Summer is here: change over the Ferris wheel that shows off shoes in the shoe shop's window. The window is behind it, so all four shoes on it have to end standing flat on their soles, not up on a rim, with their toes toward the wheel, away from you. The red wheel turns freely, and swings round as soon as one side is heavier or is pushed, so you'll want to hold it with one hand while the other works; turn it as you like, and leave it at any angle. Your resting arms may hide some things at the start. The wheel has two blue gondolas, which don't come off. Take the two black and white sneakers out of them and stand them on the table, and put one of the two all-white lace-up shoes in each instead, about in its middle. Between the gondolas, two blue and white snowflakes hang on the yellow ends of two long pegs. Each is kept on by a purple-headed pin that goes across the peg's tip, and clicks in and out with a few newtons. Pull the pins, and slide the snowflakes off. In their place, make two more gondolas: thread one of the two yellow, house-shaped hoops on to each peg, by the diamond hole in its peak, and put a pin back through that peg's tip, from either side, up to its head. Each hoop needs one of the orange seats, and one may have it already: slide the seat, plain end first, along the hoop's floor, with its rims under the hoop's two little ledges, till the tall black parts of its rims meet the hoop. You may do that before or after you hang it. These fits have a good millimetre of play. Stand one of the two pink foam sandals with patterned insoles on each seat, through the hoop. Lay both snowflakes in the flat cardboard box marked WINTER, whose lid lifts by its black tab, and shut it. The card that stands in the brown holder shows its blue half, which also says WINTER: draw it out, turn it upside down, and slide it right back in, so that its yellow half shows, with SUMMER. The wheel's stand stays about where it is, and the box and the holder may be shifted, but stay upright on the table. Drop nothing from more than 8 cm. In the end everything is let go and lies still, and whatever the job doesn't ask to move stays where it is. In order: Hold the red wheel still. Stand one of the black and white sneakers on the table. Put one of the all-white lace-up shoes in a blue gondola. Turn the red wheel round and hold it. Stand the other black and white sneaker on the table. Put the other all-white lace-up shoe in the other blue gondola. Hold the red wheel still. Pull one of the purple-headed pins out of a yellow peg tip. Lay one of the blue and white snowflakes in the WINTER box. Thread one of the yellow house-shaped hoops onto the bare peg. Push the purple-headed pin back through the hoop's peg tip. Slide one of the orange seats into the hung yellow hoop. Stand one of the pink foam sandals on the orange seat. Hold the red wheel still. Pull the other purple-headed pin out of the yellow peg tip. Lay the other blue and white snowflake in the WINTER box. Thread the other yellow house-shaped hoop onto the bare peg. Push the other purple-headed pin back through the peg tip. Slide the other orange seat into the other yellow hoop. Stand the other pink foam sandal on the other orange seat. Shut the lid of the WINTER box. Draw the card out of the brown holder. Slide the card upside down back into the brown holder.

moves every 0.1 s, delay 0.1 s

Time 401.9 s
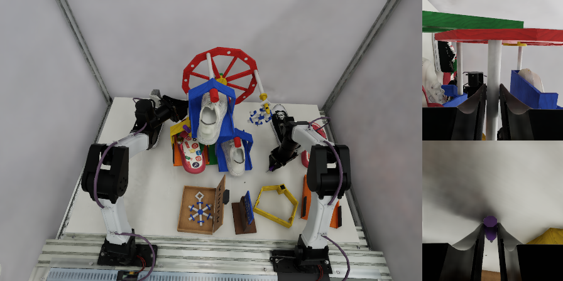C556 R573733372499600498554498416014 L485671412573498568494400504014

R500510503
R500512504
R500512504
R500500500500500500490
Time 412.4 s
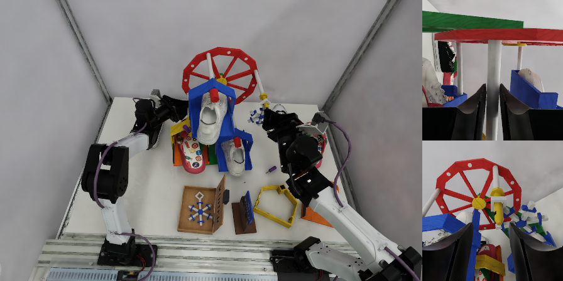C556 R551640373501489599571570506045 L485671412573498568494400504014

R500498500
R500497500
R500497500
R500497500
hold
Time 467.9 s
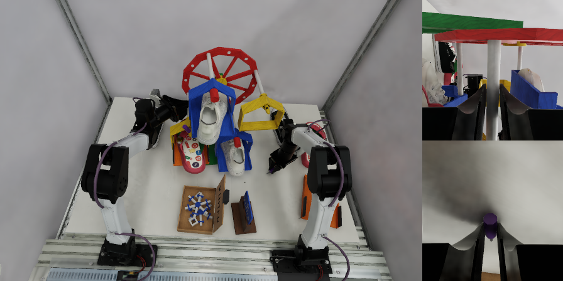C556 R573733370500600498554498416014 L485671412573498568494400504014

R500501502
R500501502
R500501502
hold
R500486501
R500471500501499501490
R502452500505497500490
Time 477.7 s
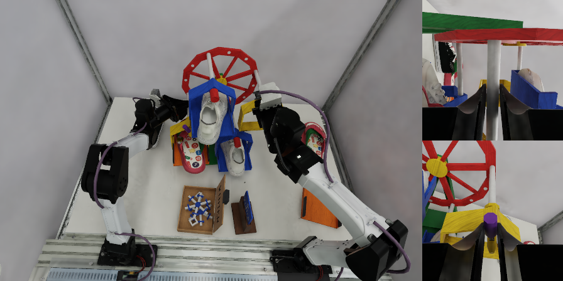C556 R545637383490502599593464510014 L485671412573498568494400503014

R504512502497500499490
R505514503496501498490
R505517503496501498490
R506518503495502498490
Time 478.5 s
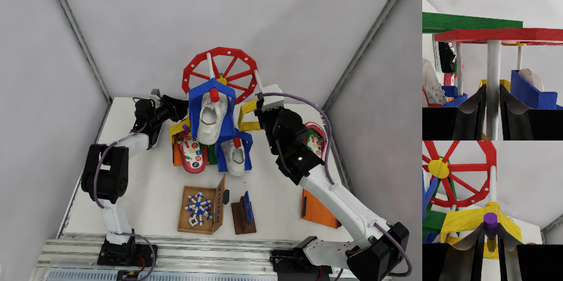C556 R546638383489501599593466511014 L485671412573498568494400503014

R508526504492503496490 L502500500
R507524503493503496490
R506521503494502497490 L502500500
R505518502494502497490
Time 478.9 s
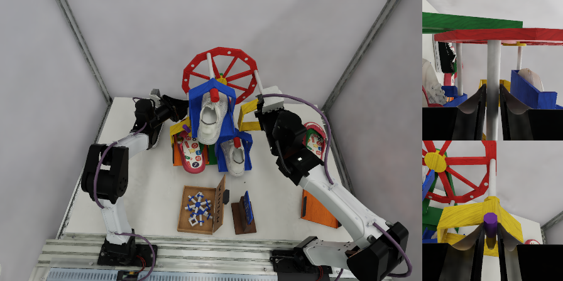C556 R547641383490503599593465511014 L485671412573498568494400503014

R505518502494502497490 L502500500
R505518502494502496490 L502500500
R505518502494502496490 L502500500
R505518502494502496490 L502501500
R505518502495502496490 L502501500
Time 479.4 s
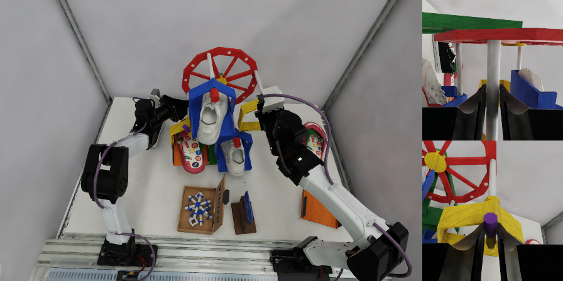C556 R547641383490503599593466511014 L485670412573498569494400503014

R504517502495502496490 L502501500
R504515502495502497490 L503503500
R503513502496501497490 L503505501
R502511501496501497490 L503506501
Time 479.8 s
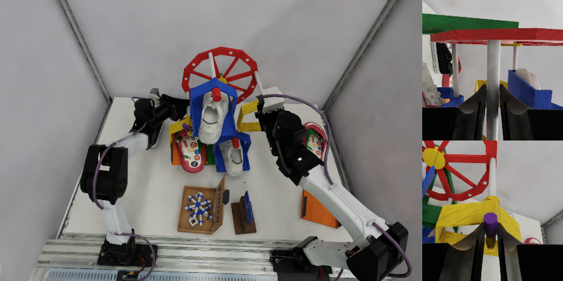C556 R547642383490505599593465511014 L484669412572497569493400503014

R502511501497501497490 L503507501
R502510501497501497490 L504507501
R502510501497501498490 L504508501
R501508501497501498490 L504508501
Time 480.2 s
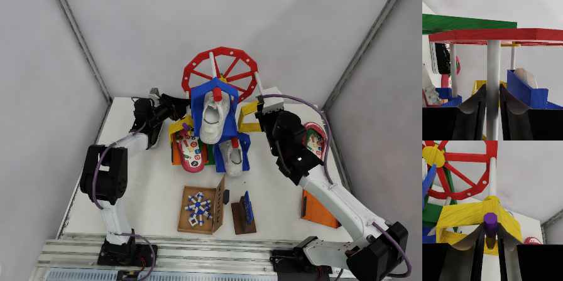C556 R548643383490505599593465511014 L484668412572497569493400503014

R501508501498501498490 L504509501
R501507501498501498490 L504510501
R501506501 L504511501
R501506501 L505511501
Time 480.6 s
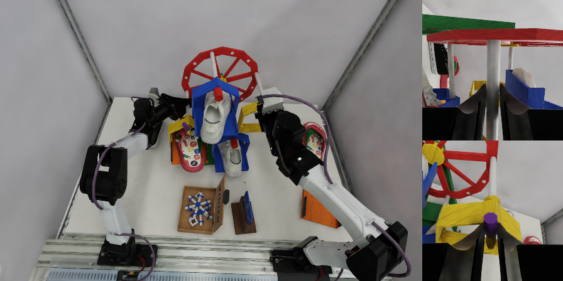C556 R548644383490506599593465511014 L484668412572496570492400503014

R501505501 L505512501
R501505501 L505512501
R501504500 L505513501
R501504500 L505513501499502502490
R501504500 L505513501499502502490
R501503500 L505513501499502502490
R501506501 L506515501500502501490
R502508501498501499490 L507517501500502499490
R503510501498501499490 L508519501500502497490
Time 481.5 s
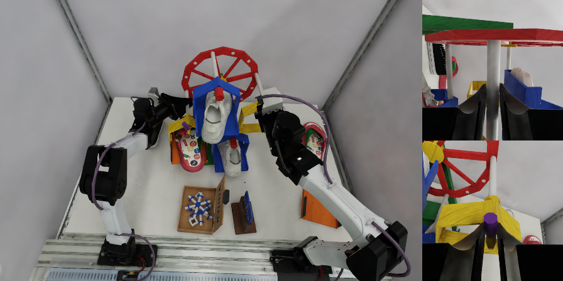C556 R548644383491507599593465511014 L484667412571496570491400503014

R503512501497501499490 L508522501500502496490
R503513501497501498490 L509525501500502495490
R503513501497501497490 L510528502500502495490
R503515501496501496490 L511531502500502496490
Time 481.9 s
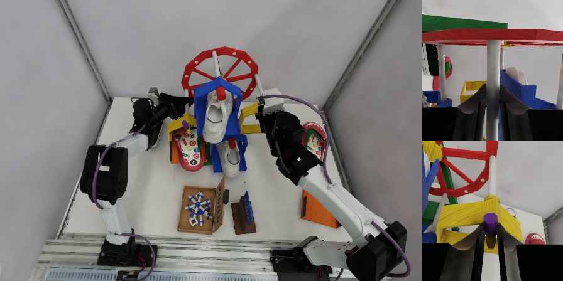C556 R548646384491507599594467510014 L484665412571490570486401501014

R504517501496501495490 L512534501499502496490
R503515501496501495490 L512535501499502498490
R503514501496500495490 L512536501
R503513501496500495490 L512537501497502502490
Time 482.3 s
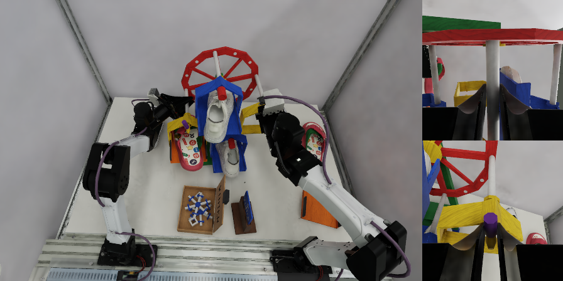C556 R549646384492507599594468510014 L484664412571484569480402498014

R503513501496500495490 L512537501496502503490
R502513501496500494490 L512537501496502503490
R502513501496500494490 L512538501496502503490
R502513501496500494490 L512538501496502503490
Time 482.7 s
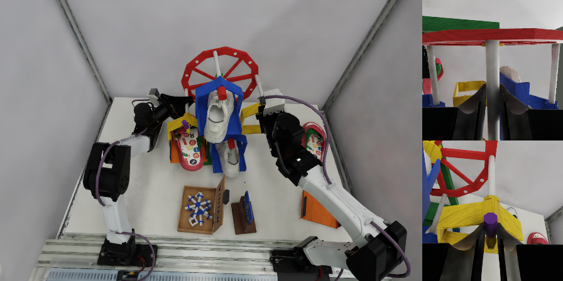C556 R549646384492507599595469510014 L484664412570484569479402498014

R502513501496500494490 L512538501496502503490
R501510501497500495522 L512538501496502503490
R501507500498500497522 L512538501495502504490
R500504499499500499520 L512538501495502504490
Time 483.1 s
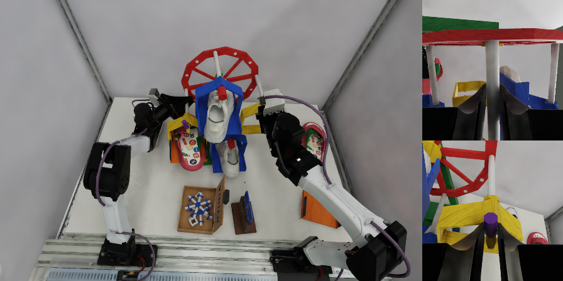C556 R551653384495515599593465510033 L484664412570483569479402498014

R493479496506497505500 L512538501495502504490
R489455482513496509500 L512538501495502504490
R490448469516495511500 L512538501495502504490
R494449457515496511500 L512538501495502504490
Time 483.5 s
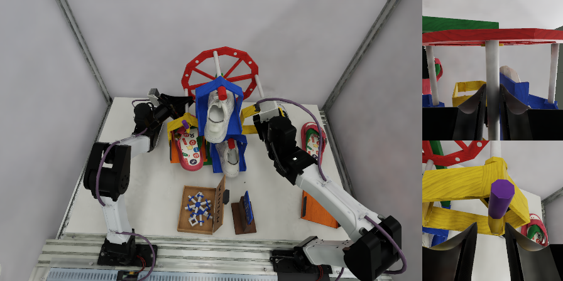C556 R553660381499523597591460510035 L484664412570483569479402498014

R496450452515496512500 L512538502495502504490
R505460459511498514500 L512538501495502504490
R513475467507500515500 L512538501495502504490
R517486473504501515500 L512538501495502504490
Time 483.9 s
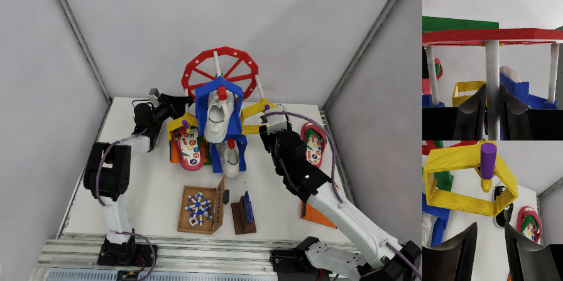C556 R557658368500522598592462509035 L484664412570483569479402498014

R518492475503501515500 L512538501495502504490
R519492477503502516500 L512538501495502504490
R518491477503501516500 L512538502495502504490
R506483485506498515500 L512538501495502504490
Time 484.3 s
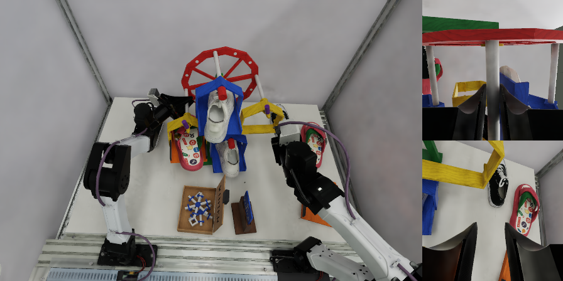C556 R568666359508531595594465504035 L484664412570483569479402498014

R505485486505497515500 L512538501495502504490
R505488486505497515500 L512538501495502504490
R511493483503499516500 L512538501495502504490
R503485488506497514500 L512538501495502504490
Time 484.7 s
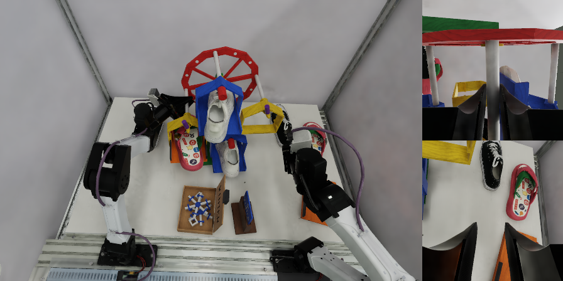C556 R577672353512539591595470500035 L484664412570483569479402498014

R502485489507496514500 L512538501495502504490
R503488489506496514500 L512538501495502504490
R509494486505498514500 L512538501495502504490
R502486492507496513500 L512538501495502504490
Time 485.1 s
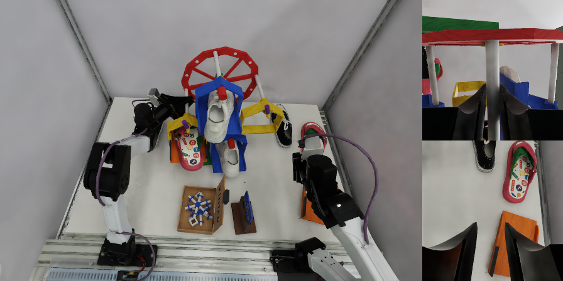C556 R585679346516547587597475496035 L484664412570483569479402498014

R499486493508495512500 L512538502495502504490
R501488494507495512500 L512538501495502504490
R508495491505496512500 L512538501495502504490
R502487496508495510500 L512538501495502504490
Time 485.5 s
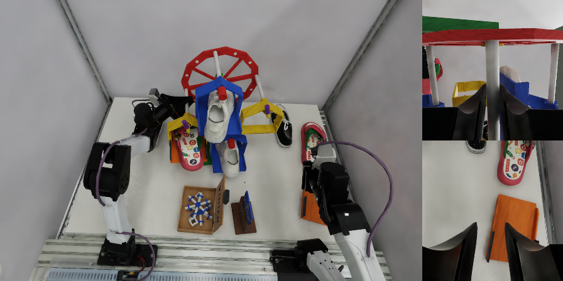C556 R593684339519554582598482490035 L484664412570483569479402498014

R500486497509493508500 L512538502495502504490
R500487498509491507500 L512538501495502504490
R509492495507493506500 L512538501495502504490
R504486501509492504500 L512538501495502504490
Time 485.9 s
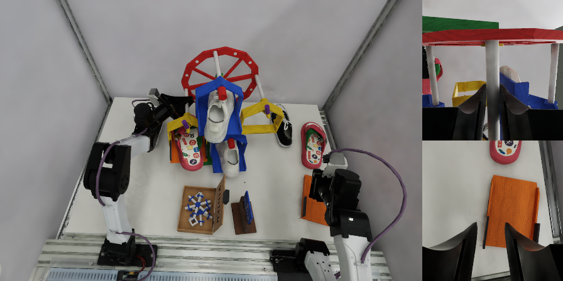C556 R600691332521561576598489482035 L484664412570483569479402498014

R501486503509489503500 L512538501495502504490
R504487504509489502500 L512538501495502504490
R515492500508492502500 L512538501495502504490
R509488506509491500500 L513538501495502504490
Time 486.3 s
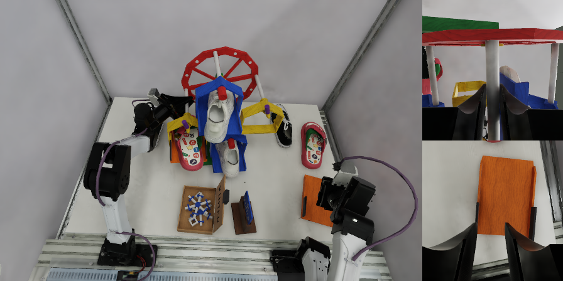C556 R606696326520567571597495477035 L484664412570483569479402498014

R508490507508489499500 L512538501495502504490
R511491508508488498500 L512538502495502504490
R522495502507492498500 L512538501495502504490
R517491507508491496500 L513538501495502504490
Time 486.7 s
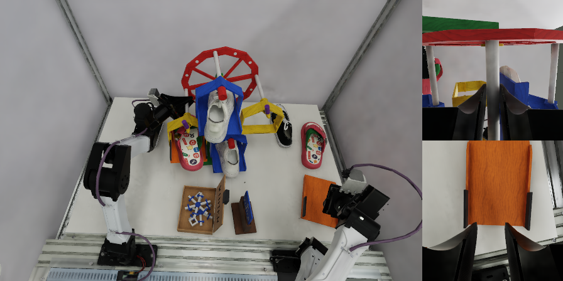C556 R612702320518574565597500474035 L484664412570483569479402498014

R517492509508489495500 L512538501495502504490
R521492509508489494500 L512538501495502504490
R529495505507493494500 L512538501495502504490
R526493508507493493500 L512538501495502504490
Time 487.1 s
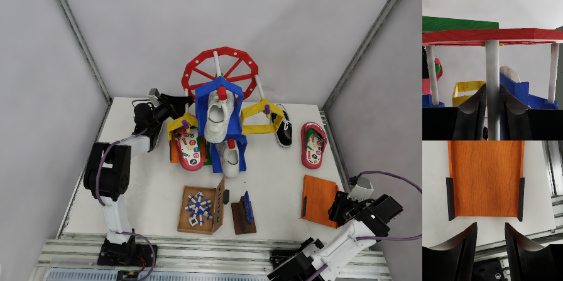C556 R617708314514579560596505471035 L484664412570483569479402498014

R523491511508491491500 L512538501495502504490
R523487513509491490500 L512538501495502504490
R525487513509493490500 L512538501495502504490
R525486514509493490500 L513538501495502504490
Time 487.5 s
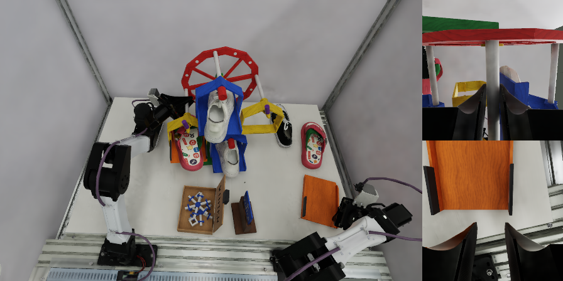C556 R620713310511582556596506471035 L484664412570483569479402498014

R523485516510493490500 L512538501495502504490
R524482517510494488500 L512538501495502504490
R524480518511494488500 L512538501495502504490
R525480519511494487500 L512538501495502504490
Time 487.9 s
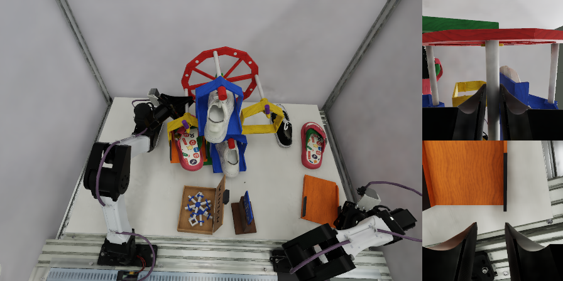C556 R621716308508584553595509471035 L484664412570483569479402498014

R526481518511495488500 L512538501495502504490
R527480519511495487500 L512538501495502504490
R526478521511494486500 L512538501495502504490
R525476522512494485500 L512538501495502504490
